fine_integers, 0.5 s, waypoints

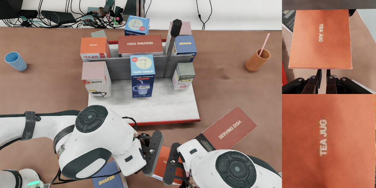R 44 -155 215, 1 8 -100, 95 -32 -2, 53. L 96 -25 250, -13 -39 -91, -95 33 0, 14. Camera 23 10 926, 44 -1 -90, 0 -100 2
4446,-15471,21467,-25024,-17927,-815,5255,9615,-2476,25002,16099,-22594,3502,1386

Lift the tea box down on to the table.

2243,-15769,16968,-24953,-17160,-1914,5230,6348,-8542,20709,15486,-22528,4040,1377
